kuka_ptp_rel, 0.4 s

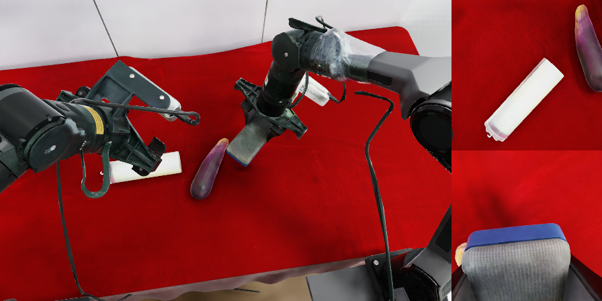R joints 24 112 -77 10 57 71, 324 -109 101, -6 18 -98, -76 -64 -7, 49. L joints -40 75 -61 10 54 1, 264 125 257, 43 -21 -88, -68 -71 -17, 100. Camera -4 15 715, 42 -6 -90, -15 -99 0

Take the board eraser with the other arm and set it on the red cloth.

R: PTP_REL {A1 -0.20, A2 -0.23, A3 -0.78, A4 2.48, A5 -1.64, A6 0.52}
R: GRIP(30.1)
L: PTP_REL {A1 -4.30, A2 11.47, A3 -5.22, A4 2.20, A5 -2.38, A6 -0.16}
